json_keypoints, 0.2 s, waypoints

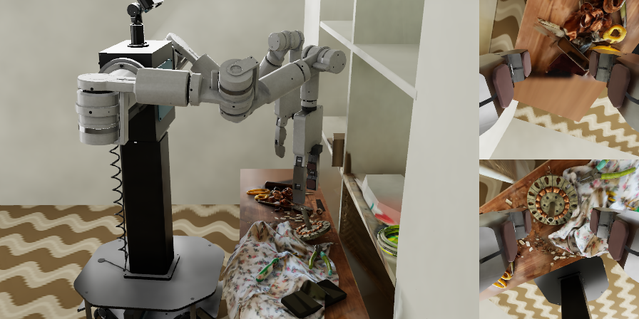R 562 -125 175, 1 0 -100, -41 -91 -1, 101. L 514 306 165, 0 -1 -100, -87 -49 0, 101. Camera 514 -1776 889, -10 93 -34, 99 10 0
{"right": {"points": [561.8, -125.1, 294.9, 587.1, -69.3, 175.3, 537.7, -179.8, 174.5]}, "left": {"points": [514.1, 306.4, 284.5, 461.6, 276.1, 164.6, 567.1, 335.1, 164.5]}}

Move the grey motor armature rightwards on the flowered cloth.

{"right": {"points": [572.3, -109.4, 268.1, 597.7, -54.5, 148.1, 545.6, -163.6, 148.1]}, "left": {"points": [513.2, 304.9, 283.3, 460.5, 274.9, 163.5, 565.7, 333.8, 163.1]}}
